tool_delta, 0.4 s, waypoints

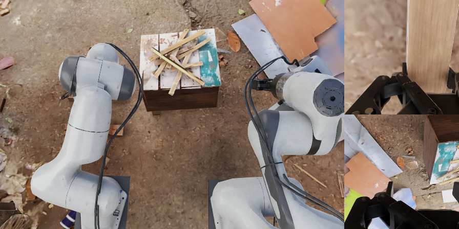R 296 780 363, 0 87 49, -100 -2 4, 88. L -396 1353 559, -2 100 -2, 0 -2 -100, 53. Camera 1402, 0 95 32, 100 1 0

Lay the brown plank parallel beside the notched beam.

R486484488503502500499 L491491505503498499460
